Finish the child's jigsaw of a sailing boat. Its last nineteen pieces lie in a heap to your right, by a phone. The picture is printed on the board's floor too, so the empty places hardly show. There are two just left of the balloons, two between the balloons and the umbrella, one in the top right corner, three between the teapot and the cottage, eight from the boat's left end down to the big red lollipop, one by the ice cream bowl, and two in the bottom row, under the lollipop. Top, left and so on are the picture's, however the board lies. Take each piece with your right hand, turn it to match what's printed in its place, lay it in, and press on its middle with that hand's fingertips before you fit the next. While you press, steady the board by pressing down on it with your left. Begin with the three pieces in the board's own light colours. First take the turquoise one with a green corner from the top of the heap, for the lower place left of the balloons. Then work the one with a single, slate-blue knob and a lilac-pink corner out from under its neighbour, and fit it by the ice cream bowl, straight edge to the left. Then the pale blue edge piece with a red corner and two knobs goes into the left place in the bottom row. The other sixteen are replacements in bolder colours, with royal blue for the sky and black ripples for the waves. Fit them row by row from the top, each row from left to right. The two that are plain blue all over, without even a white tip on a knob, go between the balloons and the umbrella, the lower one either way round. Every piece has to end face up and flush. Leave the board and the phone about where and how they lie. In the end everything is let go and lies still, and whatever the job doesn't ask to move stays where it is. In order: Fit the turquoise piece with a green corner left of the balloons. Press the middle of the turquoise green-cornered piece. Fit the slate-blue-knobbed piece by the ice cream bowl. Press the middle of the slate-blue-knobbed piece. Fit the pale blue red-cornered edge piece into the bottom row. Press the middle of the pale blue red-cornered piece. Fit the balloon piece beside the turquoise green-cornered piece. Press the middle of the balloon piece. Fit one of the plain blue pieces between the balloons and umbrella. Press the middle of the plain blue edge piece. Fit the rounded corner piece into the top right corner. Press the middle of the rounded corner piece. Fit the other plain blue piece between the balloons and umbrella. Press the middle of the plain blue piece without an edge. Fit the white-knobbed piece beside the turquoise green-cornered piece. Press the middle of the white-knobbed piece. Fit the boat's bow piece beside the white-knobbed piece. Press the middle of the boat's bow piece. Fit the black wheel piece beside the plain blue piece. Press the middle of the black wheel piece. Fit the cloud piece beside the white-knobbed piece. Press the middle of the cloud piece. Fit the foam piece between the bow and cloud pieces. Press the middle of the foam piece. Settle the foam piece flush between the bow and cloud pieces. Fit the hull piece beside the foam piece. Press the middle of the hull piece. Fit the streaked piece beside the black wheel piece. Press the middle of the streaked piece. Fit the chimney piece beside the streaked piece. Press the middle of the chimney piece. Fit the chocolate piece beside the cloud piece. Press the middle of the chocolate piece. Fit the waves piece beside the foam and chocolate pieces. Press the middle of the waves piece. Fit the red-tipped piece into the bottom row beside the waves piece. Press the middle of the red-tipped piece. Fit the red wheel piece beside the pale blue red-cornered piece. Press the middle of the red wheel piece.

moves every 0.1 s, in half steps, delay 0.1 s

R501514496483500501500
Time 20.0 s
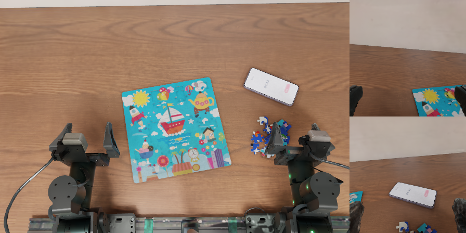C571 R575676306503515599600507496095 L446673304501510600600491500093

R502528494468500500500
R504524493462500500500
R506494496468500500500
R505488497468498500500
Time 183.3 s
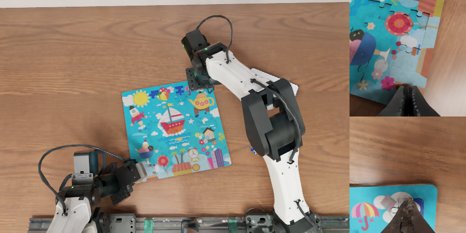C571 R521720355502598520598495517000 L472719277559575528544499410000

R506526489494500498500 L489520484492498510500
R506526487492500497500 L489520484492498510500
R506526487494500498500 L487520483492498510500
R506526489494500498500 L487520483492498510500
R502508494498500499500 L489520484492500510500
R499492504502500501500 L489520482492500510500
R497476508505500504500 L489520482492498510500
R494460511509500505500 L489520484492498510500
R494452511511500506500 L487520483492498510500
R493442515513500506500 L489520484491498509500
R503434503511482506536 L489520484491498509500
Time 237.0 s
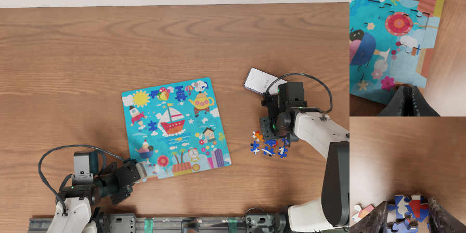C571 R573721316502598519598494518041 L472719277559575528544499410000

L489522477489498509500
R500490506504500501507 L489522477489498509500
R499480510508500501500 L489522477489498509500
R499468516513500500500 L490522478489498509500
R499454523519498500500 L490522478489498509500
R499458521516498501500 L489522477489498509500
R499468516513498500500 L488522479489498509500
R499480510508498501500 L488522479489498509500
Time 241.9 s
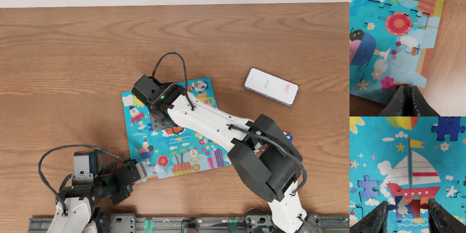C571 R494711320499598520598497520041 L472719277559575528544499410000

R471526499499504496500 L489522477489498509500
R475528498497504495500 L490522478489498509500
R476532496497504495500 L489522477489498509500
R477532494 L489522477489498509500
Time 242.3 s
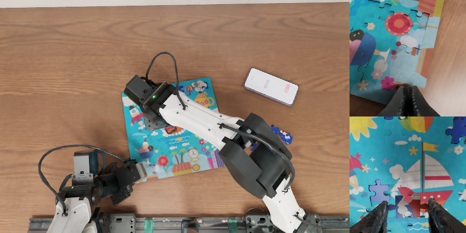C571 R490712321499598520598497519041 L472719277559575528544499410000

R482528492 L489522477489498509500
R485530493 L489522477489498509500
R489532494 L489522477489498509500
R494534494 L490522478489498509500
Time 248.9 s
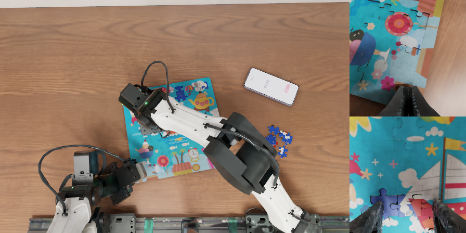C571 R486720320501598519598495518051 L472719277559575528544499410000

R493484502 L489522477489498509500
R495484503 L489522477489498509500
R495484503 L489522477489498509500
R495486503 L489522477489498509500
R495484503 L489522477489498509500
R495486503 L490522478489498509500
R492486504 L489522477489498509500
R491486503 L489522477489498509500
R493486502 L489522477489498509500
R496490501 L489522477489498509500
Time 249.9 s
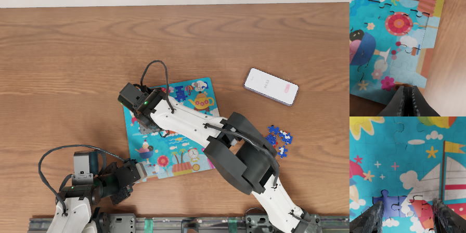C571 R486719320501598520598495518051 L472719277559575528544499410000

R497492501 L489522477489498509500
R497492501 L489522477489498509500
R497492501 L490522478489498509500
R497492501 L490522478489498509500
R497492501 L489522477489498509500
R497494501 L488522479489498509500
R497494501 L488522479489498509500
L489522477489498509500
L489522477489498509500
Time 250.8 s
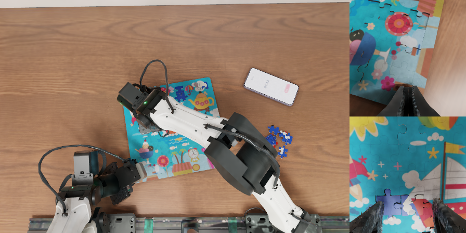C571 R485718320500598521598496518051 L472719277559575528544499410000

L489522477489498509500
L489522477489498509500
L489522477489498509500
R500502500500500500460 L489522477489498509500
R500504500500500500460 L490522478489498509500
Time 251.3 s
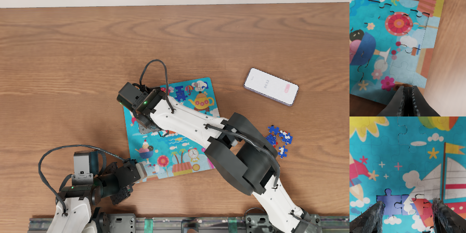C571 R485718320500598521598496518040 L472719277559575528544499410000

R501506498499500497471 L490522478489498509500
R503508499499500497489 L489522477489498509500
R503512499 L488522479489498509500
R505518497497500497500 L488522479489498509500
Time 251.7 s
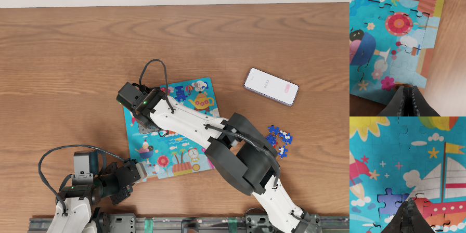C571 R485718320500598521598496518000 L472719277559575528544499410000

R508524494497500495500 L489522477489498509500
R510528495496500494500 L489522477489498509500
R511534493494500492500 L490522478489498509500
R513540492494500492500 L490522478489498509500
R513540492494500492500 L489522477489498509500
R516544490492500491500 L488522479489498509500
R516548490493500489500 L488522479489498509500
R516548490493500489500 L489522477489498509500
R516548490493500489500 L489522477489498509500
R516548490492500491500 L489522477489498509500
R516548490492500491500 L490522478489498509500
R514542490492500491500 L489522477489498509500
R511528493496500494500 L489522477489498509500
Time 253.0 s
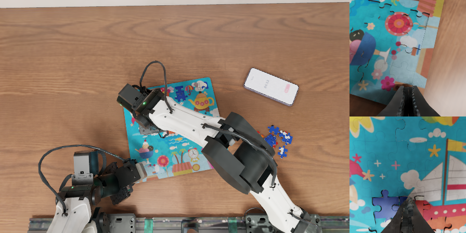C571 R486720320502598520598494519000 L472719277559575528544499410000

R511526493496500494500 L488522479489498509500
R509526492496500494500 L489522477489498509500
R509524492496500494500 L489522477489498509500
R511524493495500496500 L489522477489498509500
R509524492495500496500 L489522477489498509500
R509524492495500496500 L490522478489498509500
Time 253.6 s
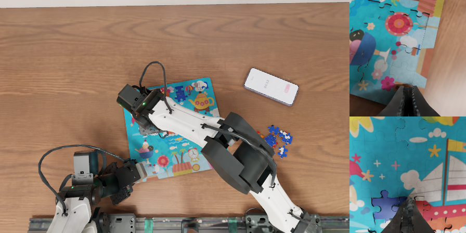C571 R486720320503598520598494519000 L472719277559575528544499410000

R511524493495500496500 L489522477489498509500
R509524492495500496500 L489522477489498509500
R511524493495500496500 L489522477489498509500
R511524493495500496500 L490522478489498509500
R503508497498500499500 L489522477489498509500
R497490501501500503500 L489522477489498509500
R494476504504500506500 L489522477489498509500
R491460508506500508500 L489522477489498509500
R489450507507500511500 L489522477489498509500
R487442508509500511500 L489522477489498509500
R505434504507484511535 L489522477489498509500
R521426501507468511535 L490522478489498509500
R547420492505458510520 L489522477489498509500
R561418493505454510500 L489522477489498509500
R558426496505462510500 L488522479489498509500
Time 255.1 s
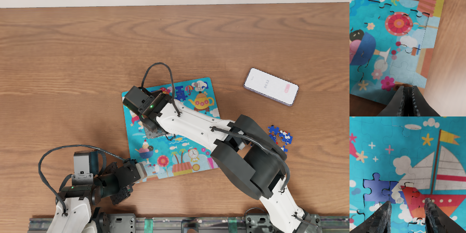C571 R491717317500598520595494531034 L472719277559575528544499410000

R559436494505460510500 L489522477489498509500
R563444487503456509500 L489522477489498509500
R559448488504460508500 L489522477489498509500
R560448490505458510500 L489522477489498509500
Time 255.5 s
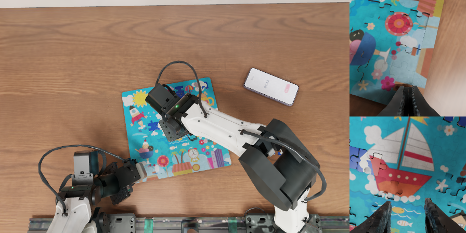C571 R503713315497598518588494547034 L472719277559575528544499410000

R563452487505456510500 L489522477489498509500
R559456488504460508500 L489522477489498509500
R557460487506458508500 L489522477489498509500
R562464485505454510500 L489522477489498509500
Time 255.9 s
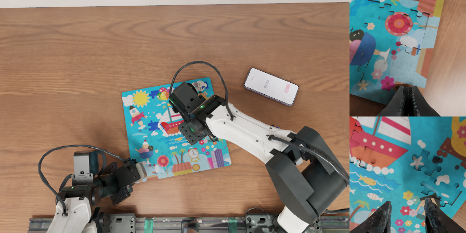C571 R515711313495599516578494562034 L472719277559575528544499410000

R558464485505460510500 L489522477489498509500
R559466488507458511500 L490522478489498509500
R560470484507454511500 L489522477489498509500
R556474485508458509500 L489522477489498509500
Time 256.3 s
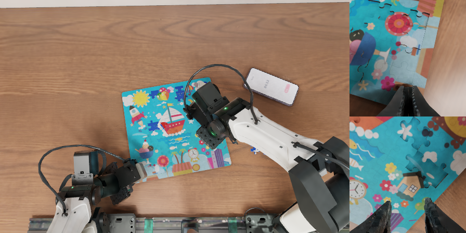C571 R527711310492599513567496574034 L472719277559575528544499410000

R556476485508454509500 L489522477489498509500
R560480484508452509500 L489522477489498509500
R553480486508458509500 L489522477489498509500
R554486484509454509500 L490522478489498509500
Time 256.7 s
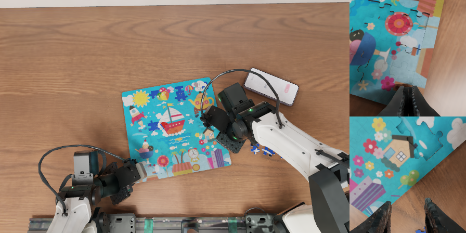C571 R539711307490599510553497585034 L472719277559575528544499410000

R558492479508452509500 L490522478489498509500
R554492482508456509500 L489522477489498509500
R542494487509456509500 L488522479489498509500
R534498488511458510500 L488522479489498509500
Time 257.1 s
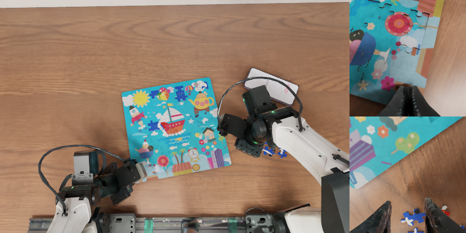C571 R549714304489599506537498593034 L472719277559575528544499410000

R528498490512460508500 L489522477489498509500
R521494494512466508500 L489522477489498509500
R508488501512474508500 L489522477489498509500
R506490502511472510500 L489522477489498509500
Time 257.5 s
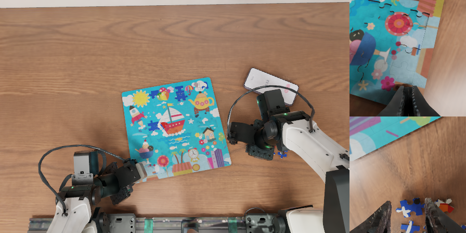C571 R555716302487599504522499597034 L472719277559575528544499410000

R504492501509470509500 L489522477489498509500
R504496499510468508500 L489522477489498509500
R501498498508472507500 L490522478489498509500
R499504496506480508500 L489522477489498509500
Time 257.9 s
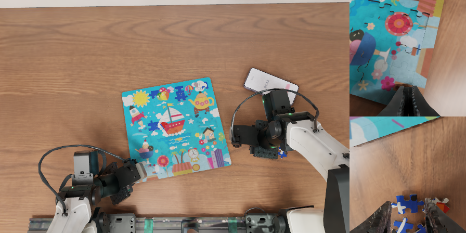C571 R557717302486599505510497599034 L472719277559575528544499410000

R497506497504488508500 L489522477489498509500
R495504496504494508500 L489522477489498509500
R494502498504496508500 L489522477489498509500
R494496498504498508500 L489522477489498509500
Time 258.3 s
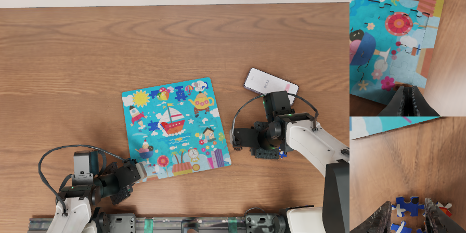C571 R557719302486599504504496600034 L472719277559575528544499410000

R494494498504498508500 L489522477489498509500
R494492498504498508500 L489522477489498509500
R494492498504498508500 L490522478489498509500
R494492498504498508500 L489522477489498509500
R494492498504498508500 L489522477489498509500
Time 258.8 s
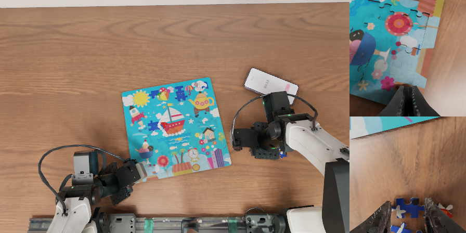C571 R557720302485599504503497600034 L472719277559575528544499410000

R494490500504500508500 L489522477489498509500
R495490503504500506500 L489522477489498509500
R496490505505500504500 L490522478489498509500
R499492504 L489522477489498509500
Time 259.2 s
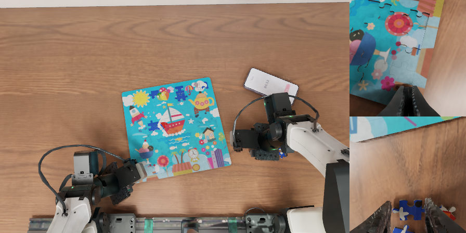C571 R557719301482598504503496600034 L472719277559575528544499410000

R501496503 L489522477489498509500
L489522477489498509500
L489522477489498509500
L489522477489498509500
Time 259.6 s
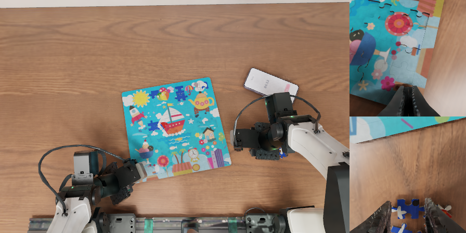C571 R557719302482598505503495600034 L472719277559575528544499410000

L489522477489498509500
R502504501 L489522477489498509500
R502508501 L489522477489498509500
R504510501 L489522477489498509500
R504514499498502499500 L490522478489498509500
R505518497 L489522477489498509500
R502522494 L489522477489498509500
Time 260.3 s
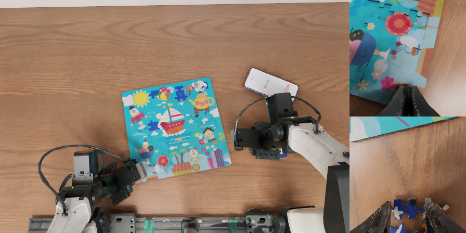C571 R557719302482598508504493600035 L472719277559575528544499410000

R503520492 L488522479489498509500
R501516492494502498500 L489522477489498509500
R502514494 L489522477489498509500
R502512494 L489522477489498509500
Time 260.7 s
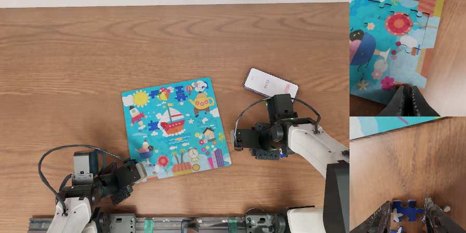C571 R557720303481598508504492600035 L472719277559575528544499410000

R500512494494500498500 L489522477489498509500
R502512494494500498500 L490522478489498509500
R502510494 L490522478489498509500
R501504498 L489522477489498509500
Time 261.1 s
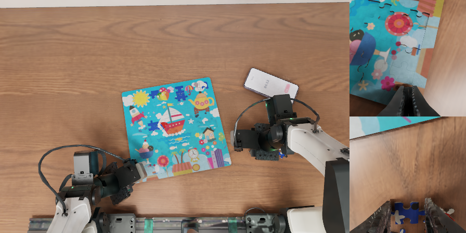C571 R557721302482598507504494600035 L472719277559575528544499410000

L488522479489498509500
L488522479489498509500
L489522477489498509500
L489522477489498509500
L489522477489498509500
R502502501498502499486 L490522478489498509500
R502502501498502499486 L490522478489498509500
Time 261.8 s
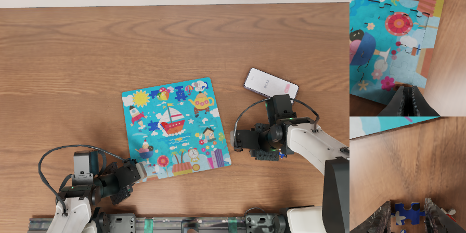C571 R557722302482598506504495600031 L472719277559575528544499410000

R501502503501500498493 L489522477489498509500
L488522479489498509500
L488522479489498509500
L489522477489498509500
R502492507504502499506 L489522477489498509500
R500482513510502501500 L489522477489498509500
R499470521516500501500 L489522477489498509500
R497456527523500501500 L489522477489498509500
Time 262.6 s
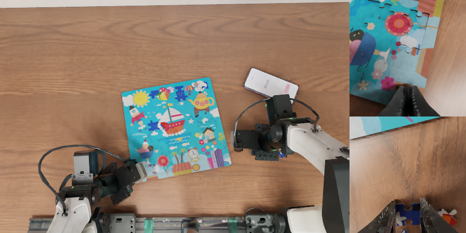C571 R557721302482598506504494600025 L472719277559575528544499410000

R496460524520500503500 L489522477489498509500
R497470516514500503500 L489522477489498509500
R497482509508500503500 L490522478489498509500
R497484509508500503500 L489522477489498509500
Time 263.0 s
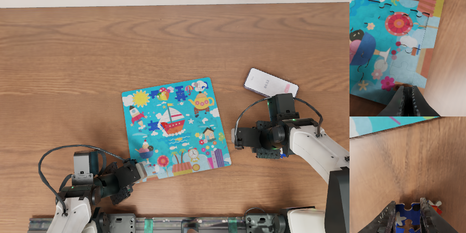C571 R558718304482598512504488599025 L472719277559575528544499410000

R497484509508500503500 L489522477489498509500
R497484509508500503500 L488522479489498509500
R496486507508500503500 L489522477489498509500
R496490505 L489522477489498509500
R497496501 L489522477489498509500
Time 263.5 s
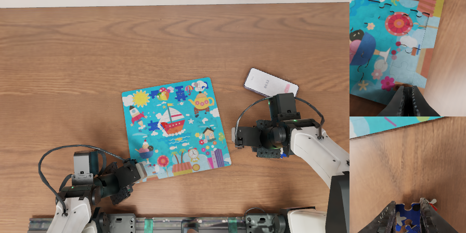C571 R557717305482597515504485599025 L472719277559575528544499410000

L489522477489498509500
L490522478489498509500
L490522478489498509500
L489522477489498509500
R489492503497516501500 L488522479489498509500
R480484508496530501500 L488522479489498509500
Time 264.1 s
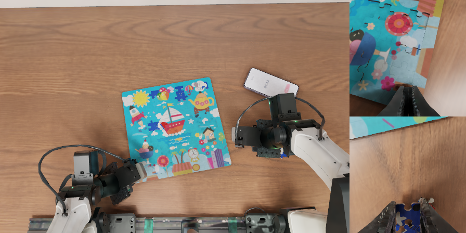C571 R557716305482597516505485599025 L472719277559575528544499410000

R464476520496544501500 L489522477489498509500
R453468533496552501500 L489522477489498509500
R446464547498558499500 L489522477489498509500
R445470551498560499500 L489522477489498509500
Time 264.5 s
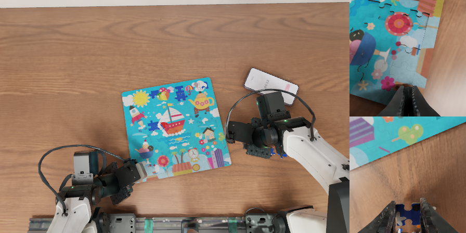C571 R551714306483597516522488597025 L472719277559575528544499410000

R444484547494562498500 L489522477489498509500
R445490545494562498500 L489522477489498509500
R445492545494564498500 L489522477489498509500
R444492547496564499500 L489522477489498509500
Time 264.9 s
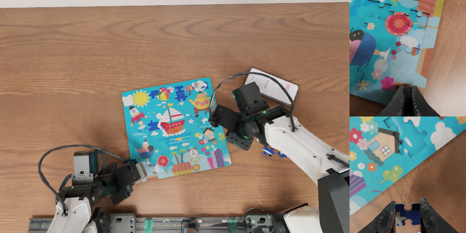C571 R540711312486597518547490588025 L472719277559575528544499410000

R442494548498562499500 L489522477489498509500
R442496548498562499500 L489522477489498509500
R440500547498562499500 L489522477489498509500
R440504547498562499500 L489522477489498509500
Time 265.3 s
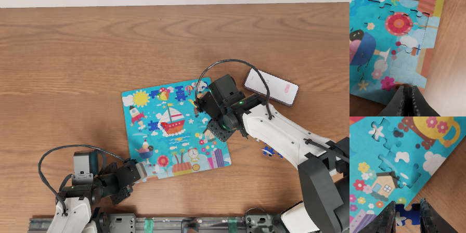C571 R530710317490598518569493572025 L472719277559575528544499410000

R441508546500562500500 L489522477489498509500
R446510543501558498500 L489522477489498509500
R461508535501544496500 L489522477489498509500
R468510532503540497500 L489522477489498509500
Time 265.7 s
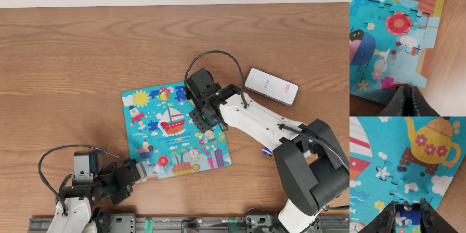C571 R520712322494598518586496550025 L472719277559575528544499410000

R473510531503536497500 L490522478489498509500
R472512528503534497500 L489522477489498509500
R477512524503528497500 L489522477489498509500
R482512522503530497500 L489522477489498509500
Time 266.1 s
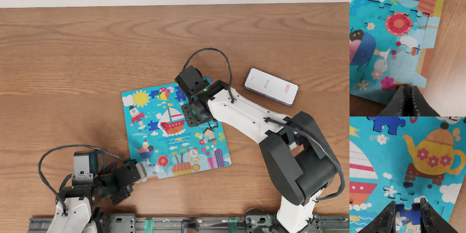C571 R516713325496598519594497535025 L472719277559575528544499410000

R485512520503534497500 L489522477489498509500
R487512519503534497500 L489522477489498509500
R492514516504524495500 L489522477489498509500
R495516515502514494500 L489522477489498509500
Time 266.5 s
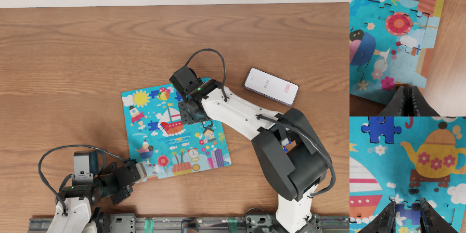C571 R514715326498598519598498520025 L472719277559575528544499410000

R495516515503506492500 L489522477489498509500
R495514515504502493500 L489522477489498509500
R495510515504500493500 L489522477489498509500
R495506515506500496500 L489522477489498509500
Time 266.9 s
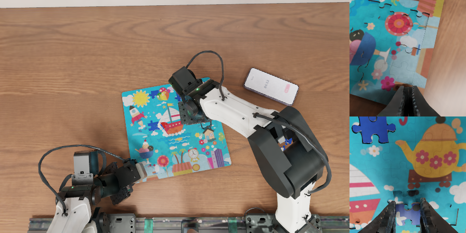C571 R514717326499598518599498516025 L472719277559575528544499410000

R495506515506500496500 L489522477489498509500
R496506513504500493500 L489522477489498509500
R496506511504500493500 L489522477489498509500
R496504511504500495500 L489522477489498509500
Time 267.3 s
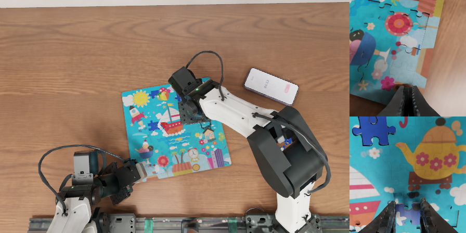C571 R514717326500598519599497516025 L472719277559575528544499410000

R497500509 L489522477489498509500
R497498508 L489522477489498509500
L489522477489498509500
L489522477489498509500
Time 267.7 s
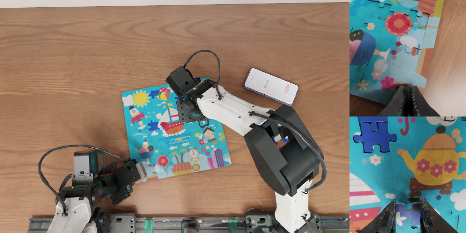C571 R514717328501598520599495515025 L472719277559575528544499410000

L490522478489498509500
L489522477489498509500
L489522477489498509500
R499504497 L489522477489498509500
R499506497 L489522477489498509500
R499510496 L489522477489498509500
R499510496 L489522477489498509500
